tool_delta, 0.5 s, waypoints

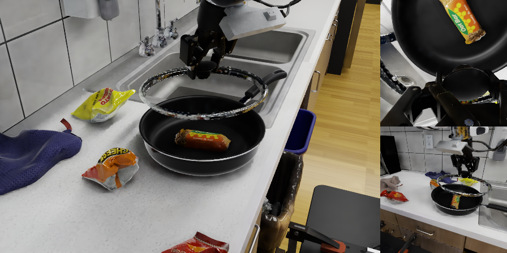R 27 334 774, -19 96 22, -77 -1 -64, 59. Camera 626, 0 52 85, 100 0 0

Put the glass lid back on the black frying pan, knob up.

R516515479501493500460
